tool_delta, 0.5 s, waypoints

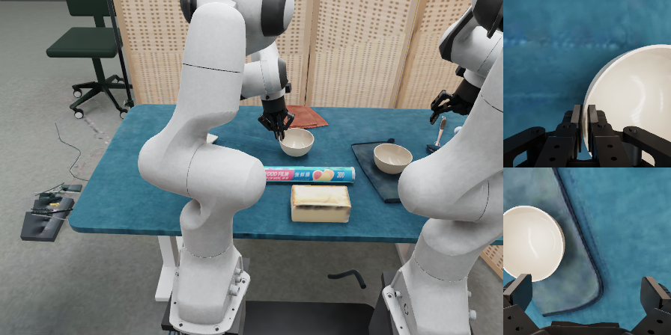R 573 619 974, -20 97 11, 94 22 -27, 85. L 95 748 1126, 20 98 -4, 94 -21 -29, 5. Camera 821, 0 62 78, 100 0 0

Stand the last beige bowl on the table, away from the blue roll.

R488500497499496502500 L424457421500493523495
